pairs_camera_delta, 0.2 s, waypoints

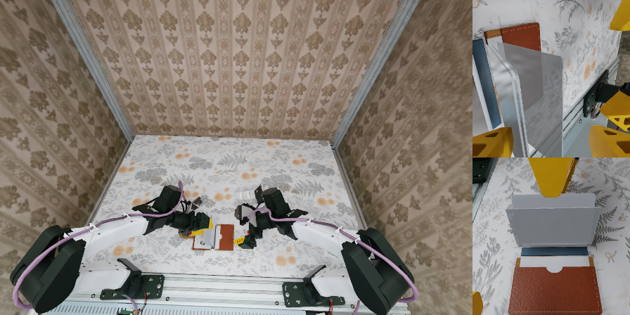R 3 256 758, -86 33 38, 1 -75 66, 92. L -109 259 763, 81 40 42, 58 -51 -63, 48. Camera 837, 1 -65 -76

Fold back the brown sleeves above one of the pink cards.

R: position x=-1 y=-4 z=-1 rotation rx=+0.6 ry=+0.1 rz=+0.1 grip=+1 | L: position x=+8 y=-1 z=+2 rotation rx=-0.7 ry=-1.1 rz=-0.4 grip=+1
